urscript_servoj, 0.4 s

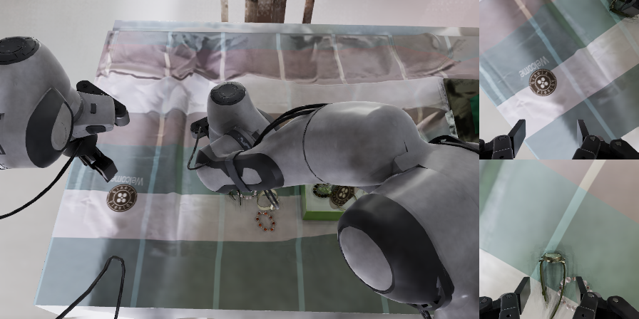R joints 19 31 14 -113 -10 142 7, 515 34 61, 0 1 -100, 52 -85 -1, 57. L joints 6 -19 -6 -144 -2 125 36, 426 308 256, 0 0 -100, -58 -82 0, 63. Camera 69 -7 964, 48 1 -88, 3 -100 0
servoj([0.3277, 0.5408, 0.2490, -1.9641, -0.1806, 2.4804, 0.1296]) # right
rq_move(91) # right
servoj([0.1029, -0.3326, -0.0999, -2.5099, -0.0338, 2.1783, 0.6359]) # left
rq_move(74) # left

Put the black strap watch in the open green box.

servoj([0.3559, 0.5652, 0.2285, -1.9498, -0.2037, 2.4863, 0.1712]) # right
rq_move(92) # right
rq_move(76) # left
